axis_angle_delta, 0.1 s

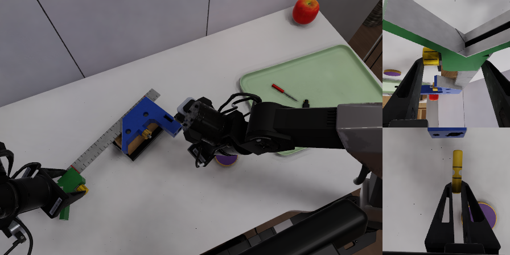R 304 -22 81, 45 22 -87, 41 -91 -1, 9. L 322 272 92, 21 -44 -87, 90 44 0, 62. Camera 91 90 687, 38 -17 -91, -40 -92 0

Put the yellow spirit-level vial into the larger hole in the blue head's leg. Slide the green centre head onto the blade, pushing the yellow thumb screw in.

right position: 0.0 0.0 0.0; rotation: -0.81 0.57 0.13 0.1; gripper: 0.0
left position: 0.3 -0.6 0.0; rotation: 0.66 -0.46 -0.59 0.2; gripper: 5.0
